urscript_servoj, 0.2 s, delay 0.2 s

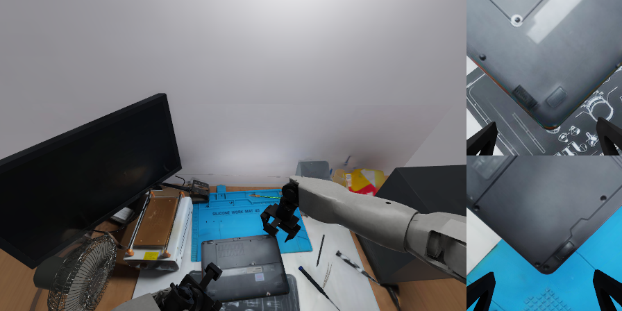R joints -56 -32 89 68 12 16 66, 560 -109 69, -22 18 -96, 63 77 0, 89. L joints 3 50 -54 -111 52 48 -23, 349 139 54, 30 -22 -93, -61 -79 -1, 89. Torso joints -177. Base. Camera 157 61 875, 71 -1 -71, 0 -100 2
servoj([-0.9701, -0.5563, 1.5592, 1.1844, 0.2012, 0.2706, 1.1521]) # right
rq_move(4) # right
servoj([0.0519, 0.8643, -0.9361, -1.9451, 0.9160, 0.8335, -0.4040]) # left
rq_move(2) # left
set_torso([-0.177])
set_base([0.000, 0.000, 0.0000])

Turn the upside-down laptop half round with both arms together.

servoj([-0.9499, -0.5240, 1.5682, 1.1198, 0.2194, 0.2991, 1.1251]) # right
rq_move(0) # right
servoj([0.0850, 0.8756, -0.9950, -1.9188, 0.8961, 0.7722, -0.3689]) # left
rq_move(0) # left
set_base([0.000, 0.000, -0.0004])
